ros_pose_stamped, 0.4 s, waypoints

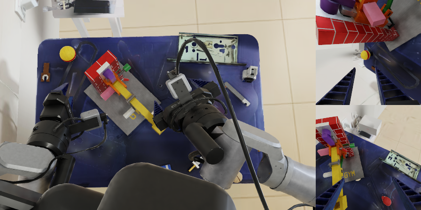R 350 18 220, 48 52 -70, 75 -67 2, 103. L 285 282 168, 77 10 -63, -59 -29 -76, 43. Camera 138 -1 1166, 18 5 -98, 28 -96 0
right_pose: {position: {x: 0.3504, y: 0.0181, z: 0.2202}, orientation: {x: -0.841, y: -0.380, z: -0.354, w: 0.150}}
right_gripper: {position: 0.1027}
left_pose: {position: {x: 0.2852, y: 0.2823, z: 0.1678}, orientation: {x: -0.739, y: 0.520, z: -0.317, w: 0.288}}
left_gripper: {position: 0.0432}

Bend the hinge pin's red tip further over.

right_pose: {position: {x: 0.3241, y: 0.1198, z: 0.1925}, orientation: {x: -0.809, y: -0.449, z: -0.334, w: 0.183}}
right_gripper: {position: 0.1026}
left_pose: {position: {x: 0.2957, y: 0.3090, z: 0.1610}, orientation: {x: -0.839, y: 0.399, z: -0.281, w: 0.239}}
left_gripper: {position: 0.0439}
